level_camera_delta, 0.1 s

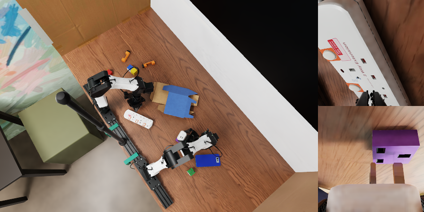R 170 1281 206, -55 76 35, -52 1 -85, 64. L -137 1284 383, -10 87 -48, 75 39 54, 0. Camera 1349, 1 95 31, 100 -1 0

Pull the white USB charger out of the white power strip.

R496508496498498502459 L500500500500500500500
